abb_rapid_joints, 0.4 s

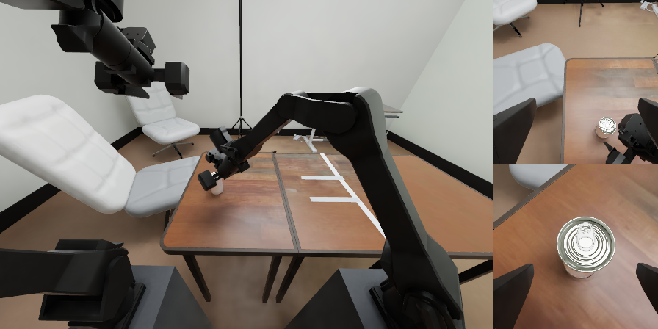R joints 45 131 83 -4 0 0, 391 136 97, 44 42 -79, 70 -71 0, 86. L joints 0 69 73 -43 0 0, 354 247 408, 78 -1 -63, -1 -100 0, 86. Camera -67 26 491, 81 0 -58, 1 -100 1
T_ROB_R: MoveAbsJ [44.5,131.5,83.0,-3.8,0.3,0.1], vmax, fine, tool0;
T_ROB_R: g_MoveTo 85.8;
T_ROB_L: MoveAbsJ [-0.1,69.4,73.4,-42.9,0.4,0.1], vmax, fine, tool0;
T_ROB_L: g_MoveTo 85.8;

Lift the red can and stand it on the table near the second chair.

T_ROB_R: MoveAbsJ [44.5,119.8,74.6,-7.3,0.3,0.0], vmax, fine, tool0;
T_ROB_R: g_MoveTo 86.0;
T_ROB_L: g_MoveTo 86.0;
